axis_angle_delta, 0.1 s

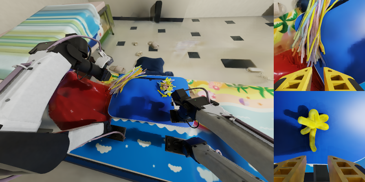R 145 -185 36, -4 -10 -99, 18 -98 9, 29. L 297 256 211, 38 -18 -91, -43 -90 0, 15. Camera 48 7 562, 43 15 -89, 17 -98 -8

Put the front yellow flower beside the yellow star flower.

right position: 2.2 1.1 4.2; rotation: 0.11 -0.33 0.94 11.1; gripper: 2.9
left position: 0.0 0.0 0.0; gripper: 1.5
